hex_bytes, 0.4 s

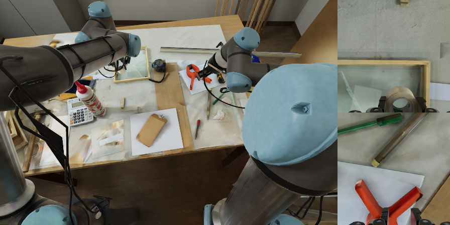R 145 678 544, -31 91 26, -82 -12 -56, 32. L -259 712 635, 0 100 0, -99 0 -15, 42. Camera 766, -2 89 46, 100 2 0

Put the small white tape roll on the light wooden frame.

9ED774888975A01C7DA1A8017FC800800800800F9F
